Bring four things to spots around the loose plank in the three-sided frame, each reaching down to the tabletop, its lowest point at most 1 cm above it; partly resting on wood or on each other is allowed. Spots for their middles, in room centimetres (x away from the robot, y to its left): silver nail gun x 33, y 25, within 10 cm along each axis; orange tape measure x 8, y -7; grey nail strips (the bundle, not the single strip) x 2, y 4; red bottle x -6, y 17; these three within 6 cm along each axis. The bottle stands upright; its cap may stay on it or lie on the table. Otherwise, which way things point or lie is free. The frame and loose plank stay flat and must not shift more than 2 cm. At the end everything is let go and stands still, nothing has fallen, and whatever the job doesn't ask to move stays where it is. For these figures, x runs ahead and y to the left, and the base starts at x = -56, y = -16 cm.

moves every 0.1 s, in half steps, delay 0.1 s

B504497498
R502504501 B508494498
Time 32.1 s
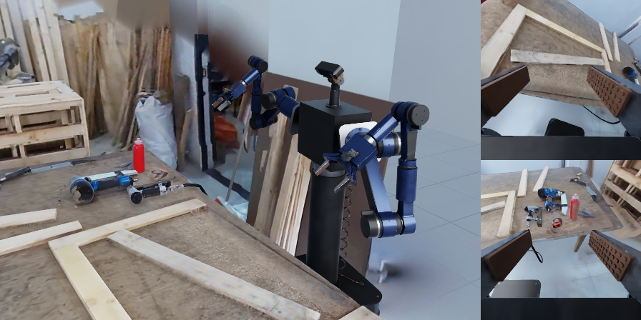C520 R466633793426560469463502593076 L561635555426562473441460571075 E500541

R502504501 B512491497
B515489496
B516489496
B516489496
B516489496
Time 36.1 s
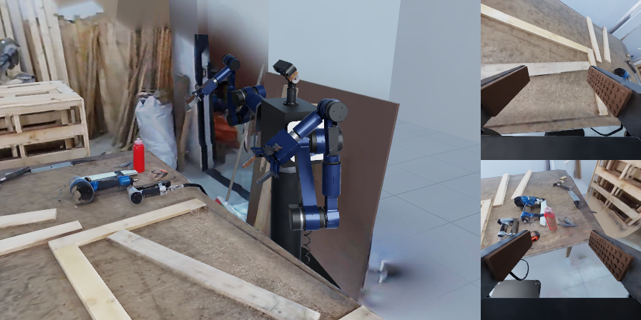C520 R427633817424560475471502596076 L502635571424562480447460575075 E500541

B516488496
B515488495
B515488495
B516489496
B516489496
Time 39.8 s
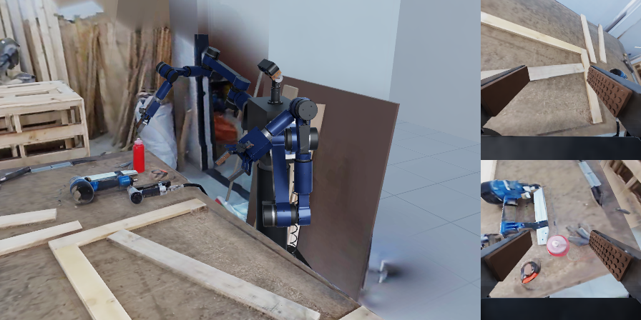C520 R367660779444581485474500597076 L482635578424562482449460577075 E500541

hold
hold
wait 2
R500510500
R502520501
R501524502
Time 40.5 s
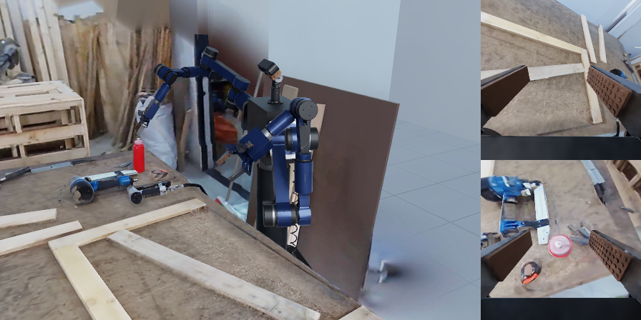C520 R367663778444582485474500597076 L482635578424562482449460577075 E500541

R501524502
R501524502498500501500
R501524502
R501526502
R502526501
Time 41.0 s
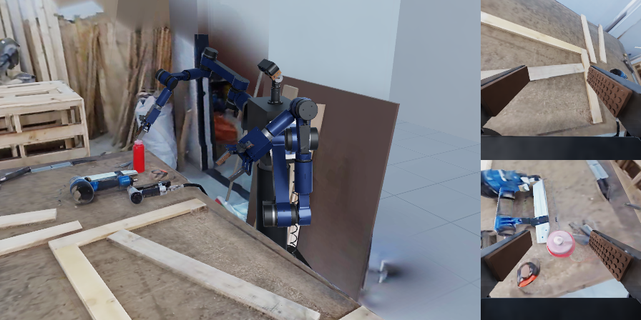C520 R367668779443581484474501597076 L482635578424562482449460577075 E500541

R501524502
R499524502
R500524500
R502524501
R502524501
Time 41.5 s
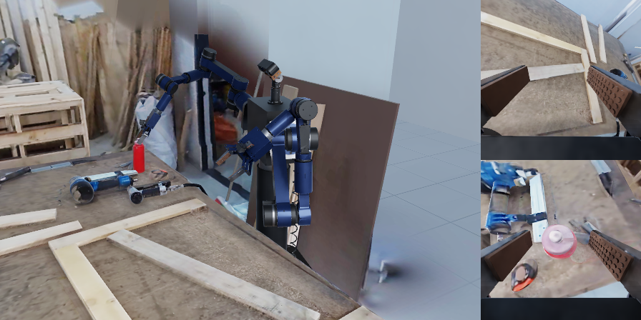C520 R367674779443581484474501597076 L482635578424562482449460577075 E500541

R500526500
R500526500
R500524500
R499524502
R502524501
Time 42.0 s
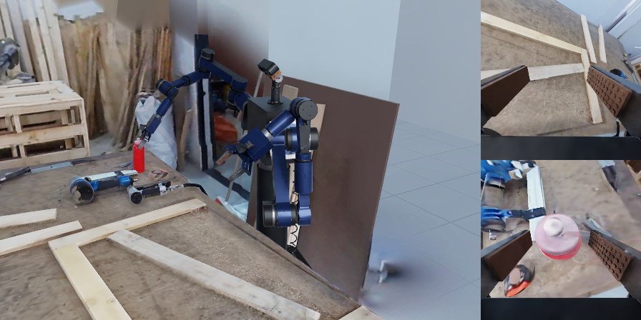C520 R367681779443581484474501597076 L482635578424562482449460577075 E500541

R502520501
R500516500
R500510500500502500462
R500504500500502500462
R500500500502500501472
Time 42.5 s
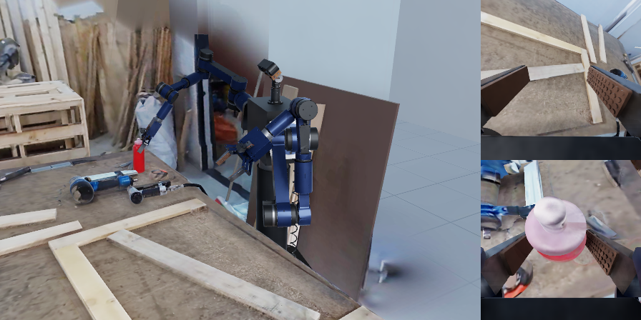C520 R367684779443581485475501597062 L482635578424562482449460577075 E500541

R500500500500500500477
R500500500500498500477
R499500502500500500477
R500470500
R502440499
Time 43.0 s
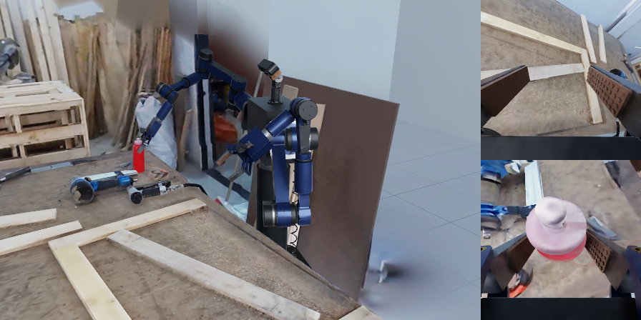C520 R368683779444582486475500597062 L482635578424562482449460577075 E500541

R509416482500492500490
R518404465500484500490
R527406447498478501490
R534414437498474501490
R530430442499476502490
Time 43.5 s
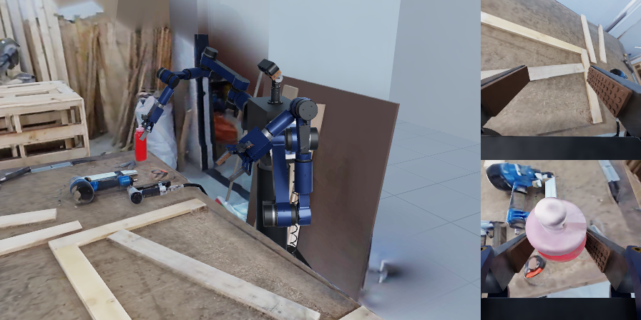C520 R374661770447582477460500592062 L482635578424562482449460577075 E500541

R526442451499480502490
R513468475500490500490
R502490492
hold
hold
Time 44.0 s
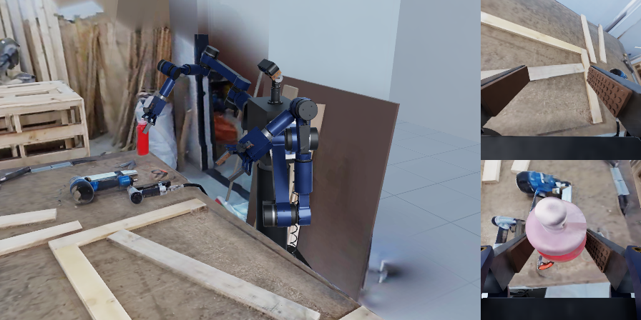C520 R377654764449582473453500588062 L482635578424562482449460577075 E500541

hold
L501498498
L500494494
L499488487498498499500
L499482481496496499500
L496476476496494499500
L495470472495492497500
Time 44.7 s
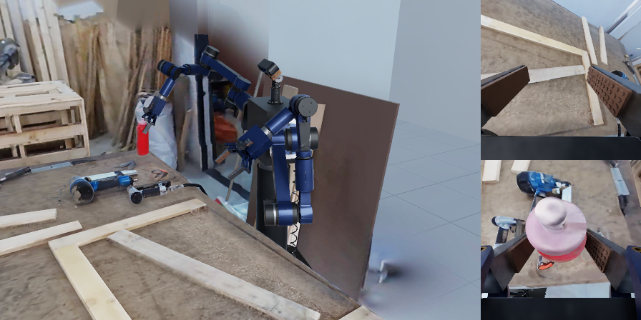C520 R377654763449582473453500588062 L481631574425562478447463576075 E500541

L494464469493492496500
L490458468492494498500
L486452469492492498500
L481446472491492495500
L475440477489494495500
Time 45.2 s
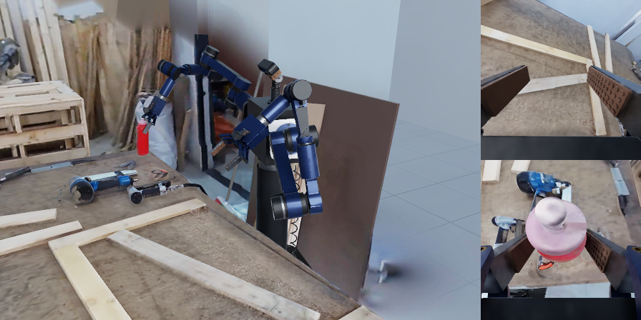C520 R377654763449582473453500588062 L478620567428562469441468574075 E500541

L469436483491492495500
L461434490490492497500
L451432499488496497500
L441434511487496494500
L432438523487496494500
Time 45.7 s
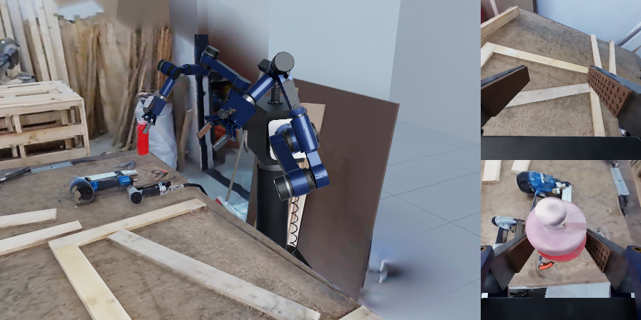C520 R377654763449582473453500588062 L467602565432561460436477573075 E500541

L422444535489498495500
L414452549489500493500
L404464563489500493500
L397478576489502493500
L394494587489504493500
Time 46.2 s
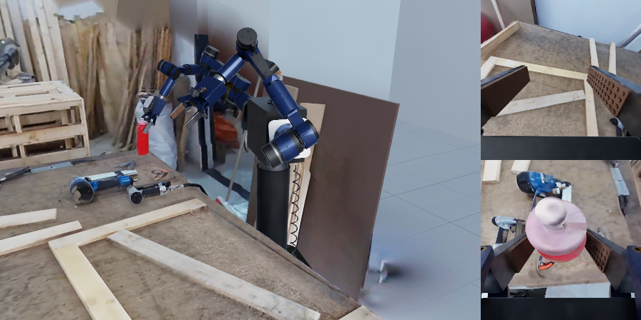C520 R377654763449582473453500588062 L443591579435560454435486574075 E500541

L390510601491506494500
L391530612492506492500
L393548620494506490500
L397566628494508490500
L406584634496510491500
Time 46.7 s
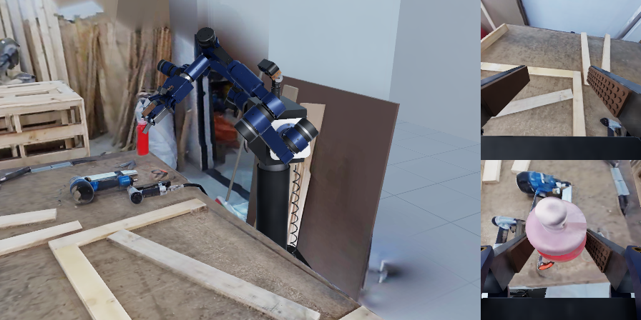C520 R377654763449582473453500588062 L412602612436562454439495579075 E500541

L417600639499510489500
L429612640499508487500
L443622642499508487500
L457632644501510488500
L471638639503510488500
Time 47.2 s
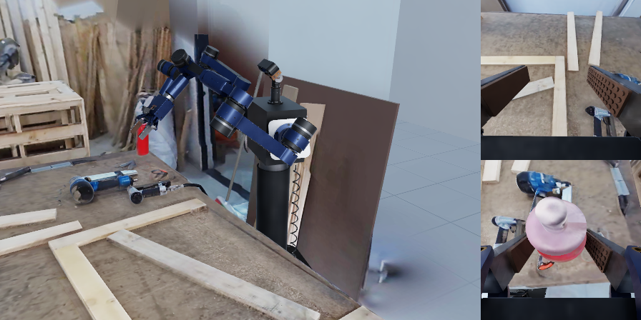C520 R377654763449582473453500588062 L397629645439568459444499583075 E500541

L486640635503510488500
L501638629503508488500
L511634621505508489500
L521628613505508489500
L528618603505506489500
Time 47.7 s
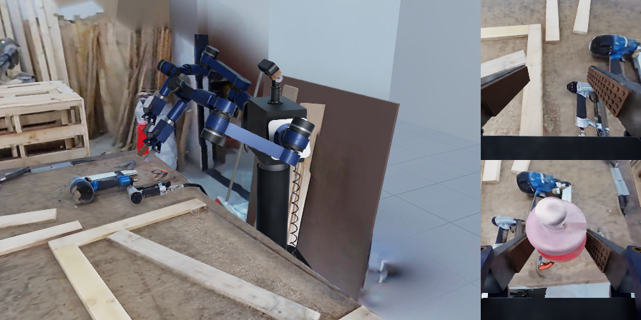C520 R377654763449582473453500588062 L397664678443576467450501587075 E500541

L533608594505506491500
L535596584505506491500
L537582572505504491500
L534568559504502493500
L529554547503502495500
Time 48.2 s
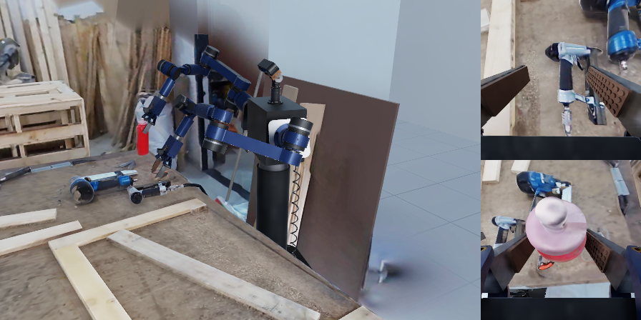C520 R377654763449582473453500588062 L405687698448581473454500589075 E500541

L520538532
L512522518
L504508507
hold
hold
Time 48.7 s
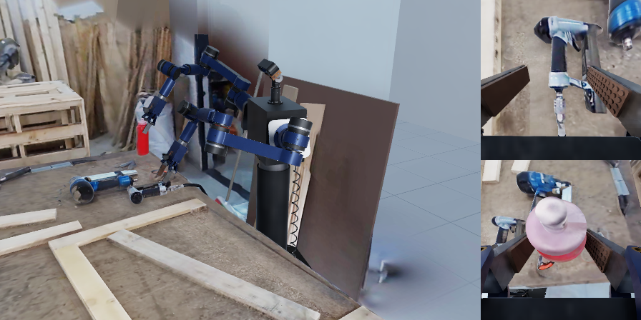C520 R377654763449582473453500588062 L408693703449582474454500589075 E500541

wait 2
L497508497500500500493
L491516495500500500493
L489520495501498498490
L489520495501498498495
L489520495
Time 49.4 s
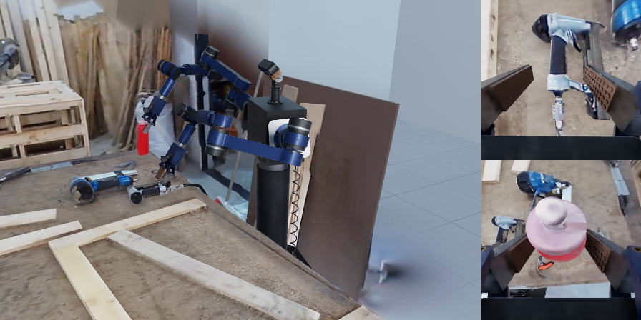C520 R377654763449582473453500588062 L406696702450582474453500588065 E500541

L489520495500498500500
L489520493
L489520493
L489518493
L489518493
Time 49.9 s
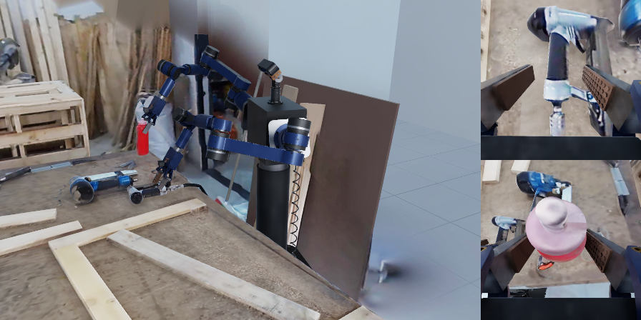C520 R377654763449582473453500588062 L403701700450582473453500588065 E500541

L489520495
L489520495
L489520493
L489520493
L491516494
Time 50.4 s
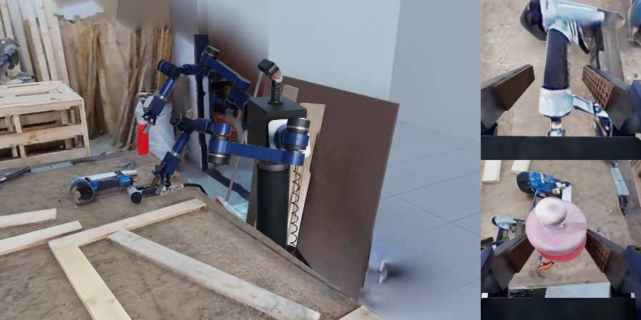C520 R377654763449582473453500588062 L400706699450582473453500588065 E500541

L493512496
L496508499500500500460
L500504500498500499460
L500500500498500499460
L500500500500500500478
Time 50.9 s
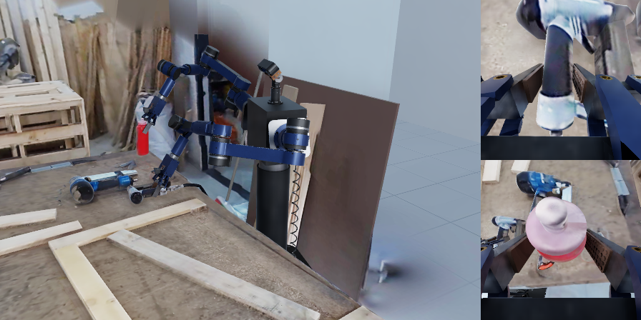C520 R377654763449582473453500588062 L399708698450582473452501588038 E500541

L500500500502500501478
L498500499500500500478
L501466496
L502432492
L505414466501506502490
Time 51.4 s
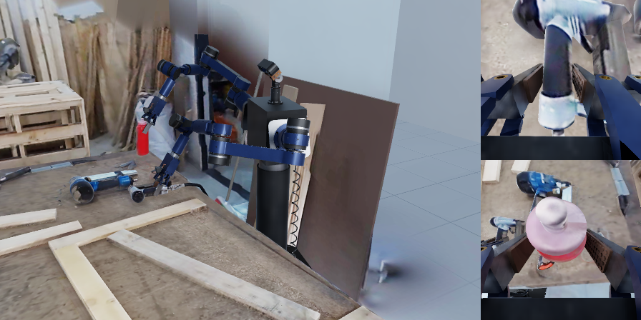C520 R377654763449582473453500588062 L401703699451583473454501589037 E500541

L512408439501512502490
L517414415500514500490
L517422407499516502490
L516434417501512502490
L515444429502510501490
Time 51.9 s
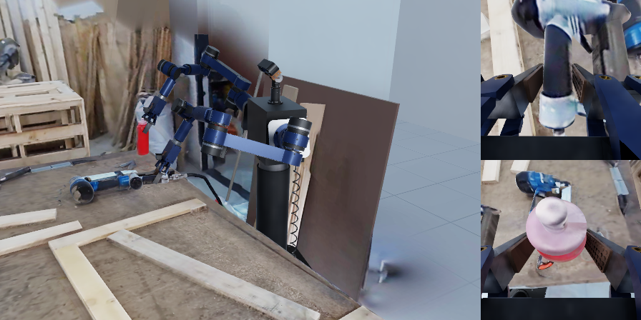C520 R378654764449582473453500588062 L406683680448583480466501594037 E500541

L506468460
L498488485
hold
hold
hold
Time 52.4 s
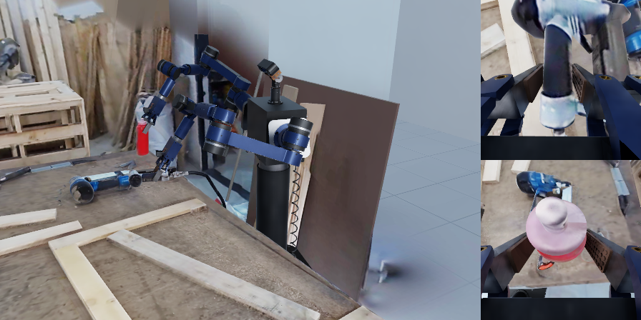C520 R377654763449582473453500588062 L407679675447583482469501595037 E500541

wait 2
L499500496
L497498479500504500490
L496498455501508498490
L495496432501510496490
L499496417502512494490
